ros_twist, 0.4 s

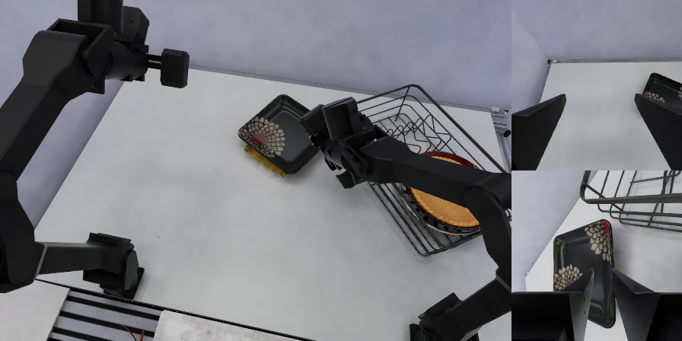R 369 -61 104, 68 23 -70, -41 -67 -62, 21. L 353 304 283, 76 0 -64, -1 -100 -1, 86. Camera -126 7 709, 54 10 -84, 19 -98 1

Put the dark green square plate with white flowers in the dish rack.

right_twist: {linear: {x: 0.006, y: 0.009, z: -0.051}, angular: {x: 0.00, y: 0.00, z: 0.00}}
right_gripper: {position: 0.022}
left_twist: {linear: {x: 0.000, y: 0.000, z: 0.000}, angular: {x: 0.00, y: 0.00, z: 0.00}}
left_gripper: {position: 0.086}
